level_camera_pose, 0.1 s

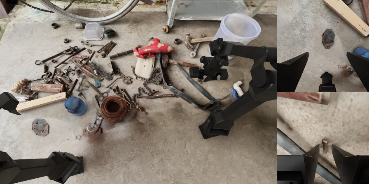R 366 641 372, 0 100 -3, 100 0 -9, 27. L -487 487 100, 2 100 -2, 61 0 79, 86. Camera 653, 0 91 42, 100 0 0
R591660343500600497600500491027 L378622275502600498561500579086

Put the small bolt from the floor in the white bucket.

R591660343499600498600500491000
